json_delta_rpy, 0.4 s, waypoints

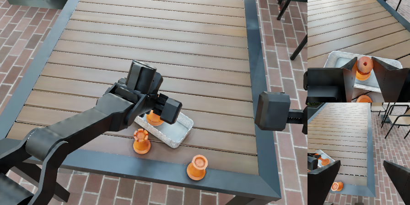R 351 -244 341, 77 1 -64, 1 -100 0, 86. L 485 31 136, 65 -30 -70, -42 -91 0, 24. Camera 74 7 728, 55 4 -83, 7 -100 0

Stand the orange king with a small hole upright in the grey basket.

{"right": {"position": {"x": 0.0, "y": 0.0, "z": 0.1}, "rotation": {"roll": 0.0, "pitch": -0.1, "yaw": 0.0}}, "left": {"position": {"x": 0.6, "y": -0.3, "z": -14.7}, "grip": 0.13}}
